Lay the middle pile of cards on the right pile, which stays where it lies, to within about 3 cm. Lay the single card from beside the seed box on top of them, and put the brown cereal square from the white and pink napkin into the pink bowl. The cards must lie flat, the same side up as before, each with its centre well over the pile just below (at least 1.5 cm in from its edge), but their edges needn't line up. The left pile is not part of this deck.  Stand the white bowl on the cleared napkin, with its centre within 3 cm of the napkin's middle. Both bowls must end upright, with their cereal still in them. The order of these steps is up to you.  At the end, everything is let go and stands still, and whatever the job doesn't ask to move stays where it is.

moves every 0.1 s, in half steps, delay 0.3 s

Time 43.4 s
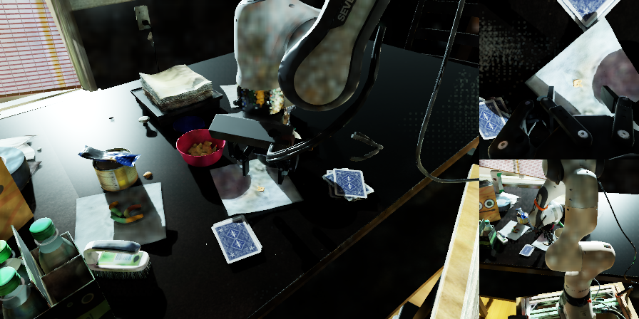C537 R509613379501600499408501539072e579460354

hold
hold
hold
hold
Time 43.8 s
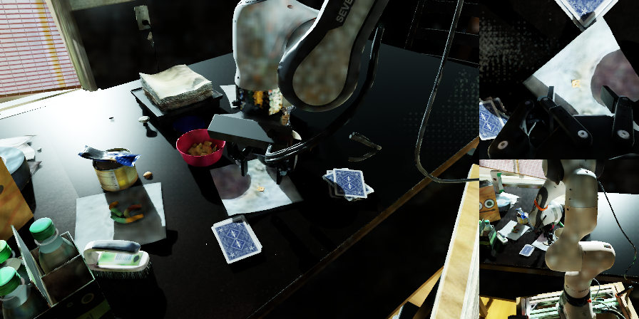C537 R508613379500600500408501538072e578460354

R499512502500500500460
R498522504500500500460
R498530504500502500462
R499532502500502500472
R497530501500500500483
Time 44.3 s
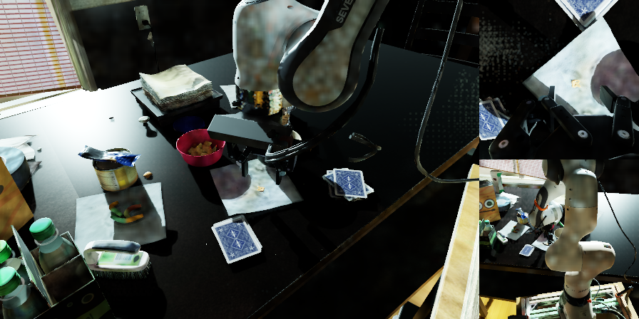C537 R508614379500600500408500538064e578460354

R497526501500500500493
R496522500
R497520503
R497518501
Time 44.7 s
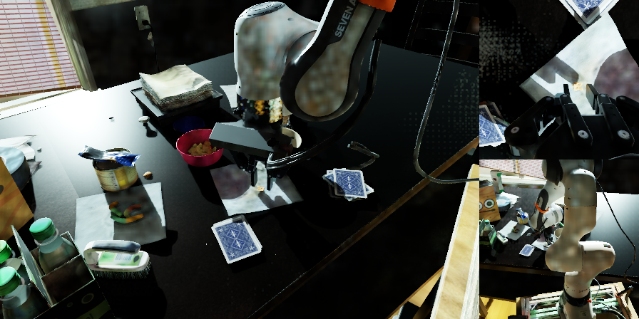C537 R509618379500600500408500539031e575462356

R497512501
R497508501
R497506501
R498506499
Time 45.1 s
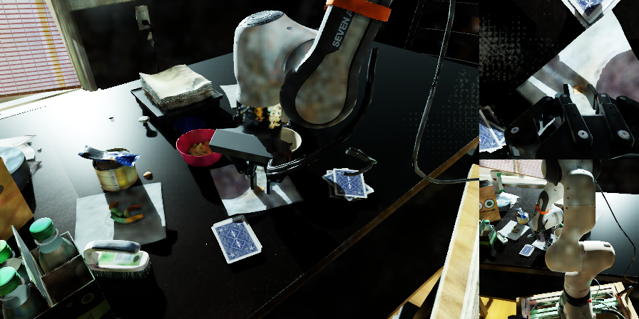C537 R508621380500600500408500539031e574464357

R500506500
R500506500
R500506500
R500506500
R500506500
R500506500
R500506500
R500506500
R500506500
R500506500500500500469
R500506500500500500469
R500506500498500499471
R503508497498500499482
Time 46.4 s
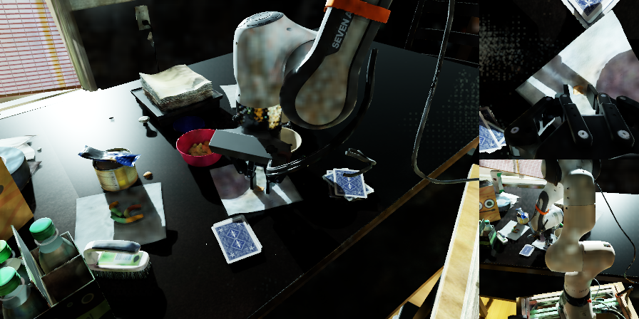C537 R508621380500600500408500539030e573464357

R505506498498500499485
R505506498498500499485
R505506498498500499485
R505506498
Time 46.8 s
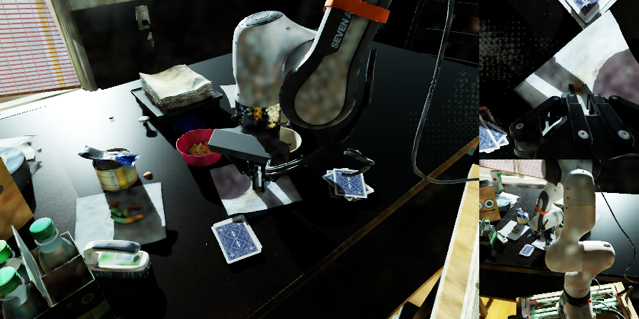C537 R507621380500600501408500539015e574464357

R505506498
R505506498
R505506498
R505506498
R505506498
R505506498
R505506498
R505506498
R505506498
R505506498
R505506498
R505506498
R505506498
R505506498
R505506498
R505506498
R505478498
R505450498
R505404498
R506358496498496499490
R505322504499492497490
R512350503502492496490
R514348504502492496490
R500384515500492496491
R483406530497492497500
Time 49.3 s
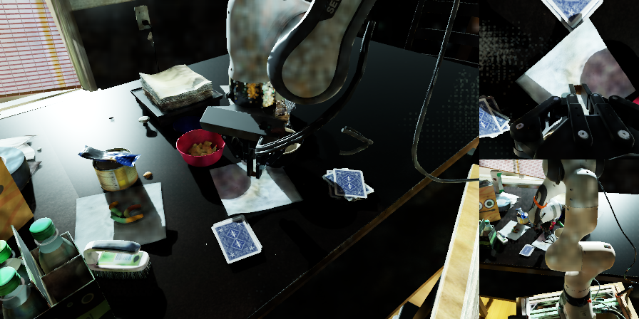C537 R505611381499600500408499539015e579460354

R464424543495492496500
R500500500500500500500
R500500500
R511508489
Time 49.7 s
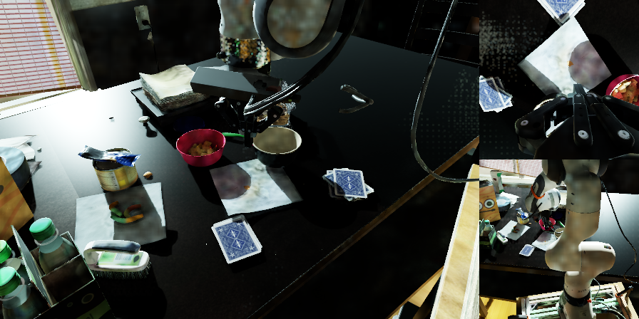C537 R501593386499600503407498536000e586454347

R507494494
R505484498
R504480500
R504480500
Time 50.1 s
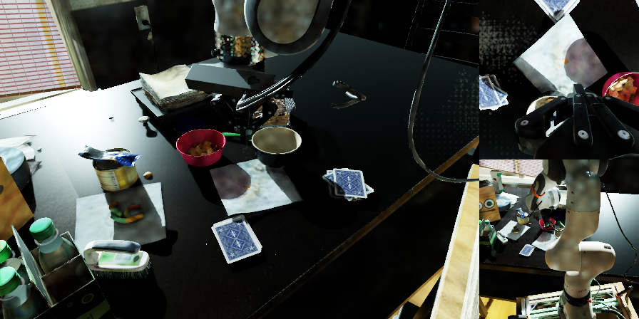C537 R500594387499600502407498536000e585455349

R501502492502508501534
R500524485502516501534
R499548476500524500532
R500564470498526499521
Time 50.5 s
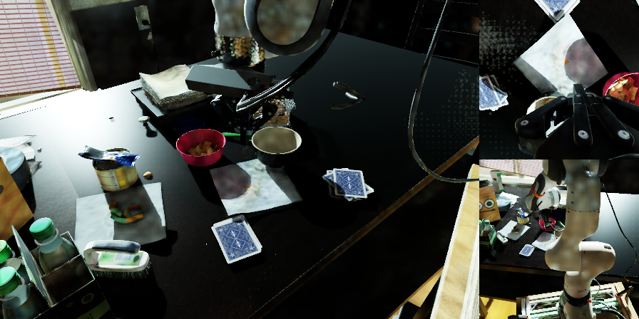C537 R500594387499600502407498537001e584455349

R499568471498526499512
R500558478498522499500
R501546483498518499500
R498534488500514500500
